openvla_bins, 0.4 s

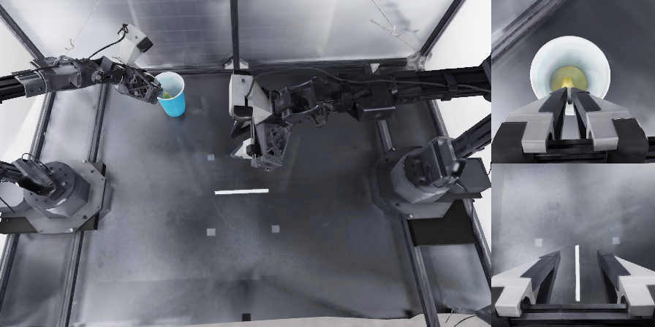R -21 -39 641, -65 33 68, -4 -92 40, 39. L -239 -213 863, 40 -8 91, 76 59 -28, 3. Camera 847, 0 -41 -91

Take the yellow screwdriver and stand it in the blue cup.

128 128 128 128 128 128 177 128 128 128 128 128 128 0
